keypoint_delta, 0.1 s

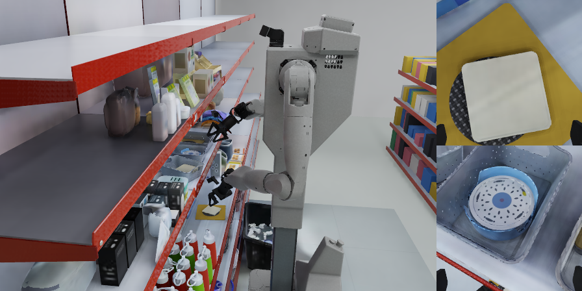R -33 637 1866, -75 60 -27, -33 1 94, 89. L -13 1003 1860, -39 87 31, 64 1 77, 89. Camera 1073, 0 34 94, 100 0 0

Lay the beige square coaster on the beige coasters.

R500500500502500496499500504 L504527499468485513478481495
